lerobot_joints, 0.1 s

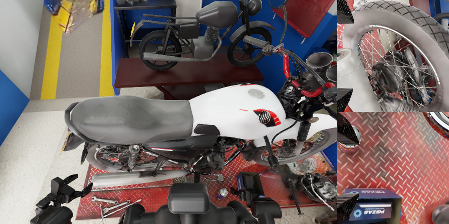R joints 49 -22 -41 -143 -43 68 2, 222 -428 213, 50 -4 -86, -6 -100 1, 84. L joints 30 36 76 -121 11 49 -92, 266 551 490, 72 -39 -57, -48 -88 1, 105. Camera -61 75 1482, 63 -3 -78, -6 -100 -1
{"right_j1.pos": 49.3, "right_j2.pos": -21.9, "right_j3.pos": -41.0, "right_j4.pos": -142.8, "right_j5.pos": -42.6, "right_j6.pos": 67.8, "right_j7.pos": 2.1, "right_grip.pos": 80, "left_j1.pos": 29.7, "left_j2.pos": 36.2, "left_j3.pos": 76.4, "left_j4.pos": -120.6, "left_j5.pos": 11.5, "left_j6.pos": 49.2, "left_j7.pos": -91.6, "left_grip.pos": 100}

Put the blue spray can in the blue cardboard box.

{"right_j1.pos": 54.5, "right_j2.pos": -17.8, "right_j3.pos": -33.5, "right_j4.pos": -147.2, "right_j5.pos": -39.6, "right_j6.pos": 63.2, "right_j7.pos": -2.1, "right_grip.pos": 80, "left_j1.pos": 29.7, "left_j2.pos": 36.2, "left_j3.pos": 76.4, "left_j4.pos": -120.6, "left_j5.pos": 11.5, "left_j6.pos": 49.2, "left_j7.pos": -91.6, "left_grip.pos": 100}
